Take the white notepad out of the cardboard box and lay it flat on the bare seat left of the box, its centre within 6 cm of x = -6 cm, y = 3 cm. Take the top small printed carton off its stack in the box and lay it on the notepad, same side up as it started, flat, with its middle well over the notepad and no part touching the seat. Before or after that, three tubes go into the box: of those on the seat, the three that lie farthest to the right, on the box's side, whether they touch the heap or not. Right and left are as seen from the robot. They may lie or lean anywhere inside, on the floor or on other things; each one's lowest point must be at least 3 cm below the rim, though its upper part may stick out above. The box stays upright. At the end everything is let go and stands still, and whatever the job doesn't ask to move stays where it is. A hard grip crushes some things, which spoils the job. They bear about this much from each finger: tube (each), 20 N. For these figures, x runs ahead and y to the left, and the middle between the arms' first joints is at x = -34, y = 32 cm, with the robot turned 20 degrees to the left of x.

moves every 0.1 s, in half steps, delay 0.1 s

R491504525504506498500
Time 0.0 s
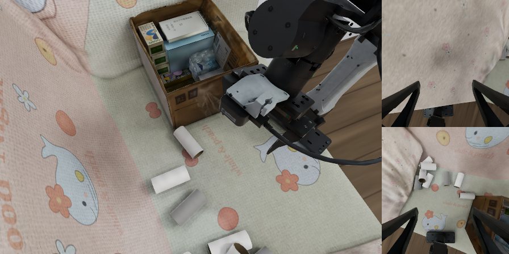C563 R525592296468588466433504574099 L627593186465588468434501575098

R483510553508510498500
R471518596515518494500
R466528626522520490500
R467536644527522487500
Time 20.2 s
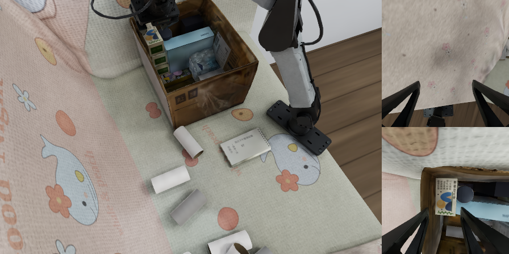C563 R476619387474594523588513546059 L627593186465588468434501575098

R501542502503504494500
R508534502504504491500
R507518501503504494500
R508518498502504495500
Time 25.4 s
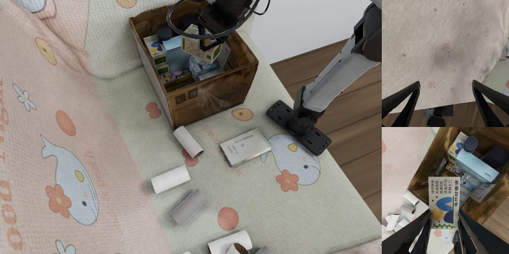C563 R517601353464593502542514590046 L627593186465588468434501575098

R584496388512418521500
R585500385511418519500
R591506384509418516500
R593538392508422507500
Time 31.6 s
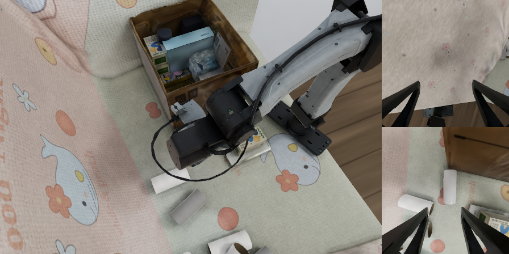C563 R505643312473593525578506562060 L627593186465588468434501575098

R508496514511502496500
R508498510507500496500
R505500504
hold
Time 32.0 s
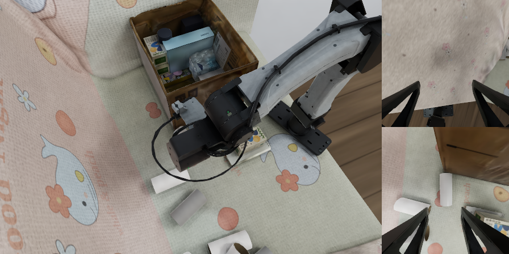C563 R506642314475592531579501561060 L627593186465588468434501575098

hold
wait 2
R496528505501500502500
R492556511
R488590520502500504495
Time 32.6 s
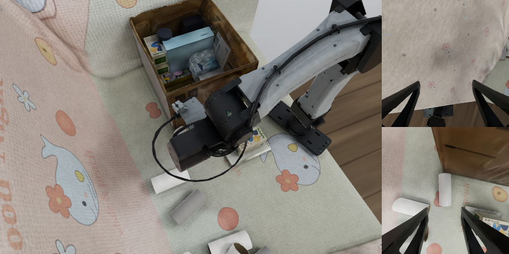C563 R506643315475591532579501561060 L627593186465588468434501575098

R484616525502498504495
R477604520498498505495
R469582515498498508495
R467546507495498512495
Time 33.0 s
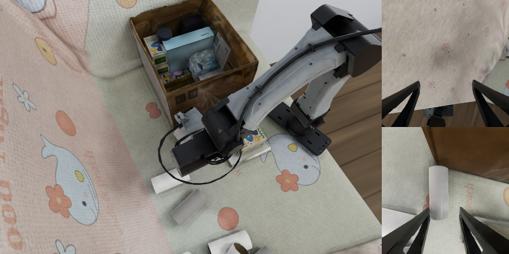C563 R507658318478591534579496561054 L627593186465588468434501575098

R477526504497498511495
R485514506498498508495
R491512509498500505495
R497514511499500503495
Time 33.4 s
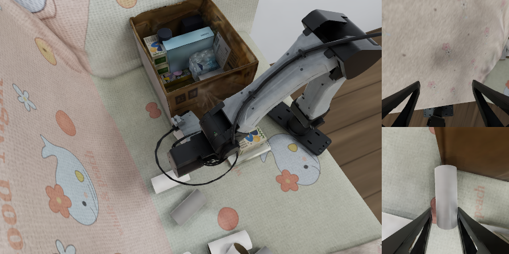C563 R504660317474591532579501562045 L627593186465588468434501575098

R498514513501500502495
R499510510500500500495
R496504505498500501495
R498502501498500501495
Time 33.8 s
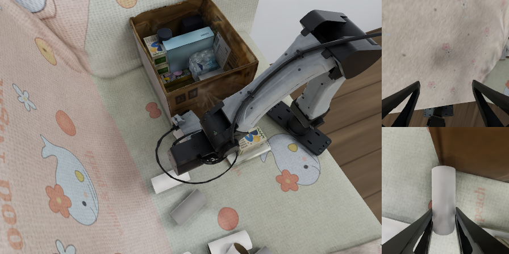C563 R504662318474591532579501561039 L627593186465588468434501575098

hold
hold
R504502500
R504502500
R504502500
R503502501
R503502501
R503502501
R503502501
R503502501
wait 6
R508474493500500500495
R515446485500500500509
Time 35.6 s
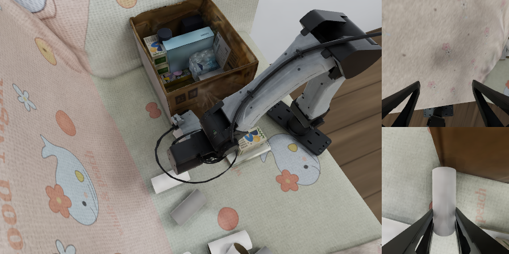C563 R504662318474591532579501562037 L627593186465588468434501575098

R514402481499484498500
R514358479498468496500
R502330478494442497500
R503332485494422489500
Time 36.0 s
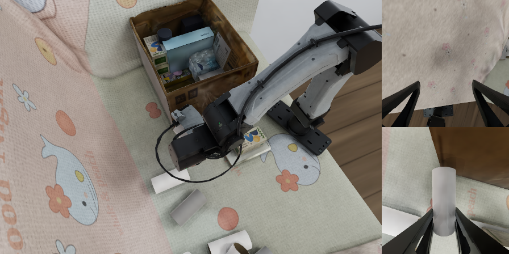C563 R504652318472591530574500567037 L627593186465588468434501575098

R509348495498408483500
R510360501498402480500
R511362503497398479500
R513358499497394481500
